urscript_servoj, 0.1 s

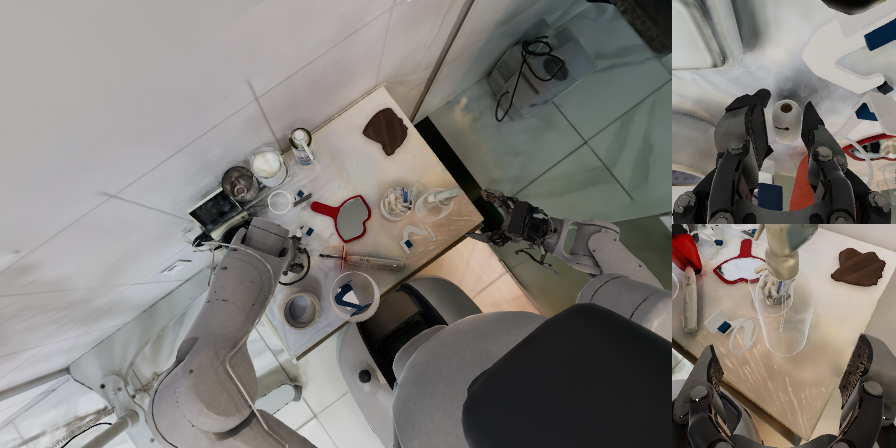R joints -149 -72 122 -135 -67 -41 -3, 234 -258 133, 78 54 -31, 57 -82 0, 101. L joints -24 -76 60 -84 -110 37 -18, 393 143 21, -14 -10 -98, 58 -82 0, 24. Camera 313 74 995, 9 -6 -99, -57 -82 0
servoj([-2.6091, -1.2607, 2.1296, -2.3490, -1.1762, -0.7183, -0.0471]) # right
rq_move(42) # right
servoj([-0.4249, -1.3245, 1.0411, -1.4717, -1.9261, 0.6430, -0.3128]) # left
rq_move(205) # left

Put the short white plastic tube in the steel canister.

rq_move(44) # right
servoj([-0.4572, -1.3134, 1.0383, -1.4988, -1.9301, 0.6566, -0.3151]) # left
rq_move(230) # left
